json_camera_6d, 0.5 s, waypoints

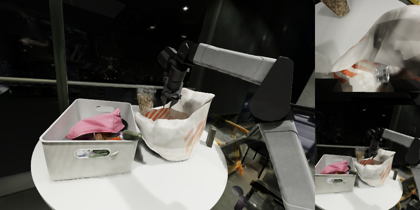R 43 6 561, -10 55 83, 95 30 -8, 23. Camera 415, 18 -94 -30
{"arm": {"position": [0.043, 0.006, 0.561], "rotation": [0.287, -0.783, 0.552, 0.952, 0.296, -0.076], "gripper": 0.023}}

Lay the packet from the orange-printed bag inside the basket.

{"arm": {"position": [0.048, 0.045, 0.596], "rotation": [0.248, -0.817, 0.521, 0.969, 0.206, -0.138], "gripper": 0.024}}
